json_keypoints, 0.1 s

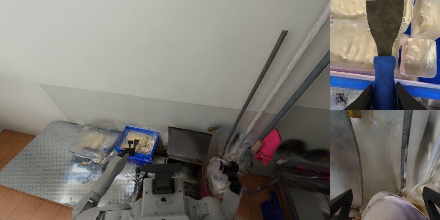R 377 -514 303, 95 -13 -27, -14 -99 -1, 89. L 585 310 183, 58 -11 -81, -17 -99 2, 30. Camera -94 -22 1424, 70 0 -71, -4 -100 -3
{"right": {"points": [262.9, -497.9, 335.0, 385.2, -460.0, 303.5, 369.6, -568.2, 302.5]}, "left": {"points": [515.3, 323.1, 279.9, 580.7, 285.3, 183.3, 589.0, 334.5, 182.6]}}

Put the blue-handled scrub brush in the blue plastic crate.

{"right": {"points": [262.8, -497.9, 335.0, 385.1, -459.7, 303.5, 369.5, -568.5, 302.4]}, "left": {"points": [569.7, 335.9, 291.4, 638.2, 310.1, 195.8, 642.6, 329.6, 195.7]}}
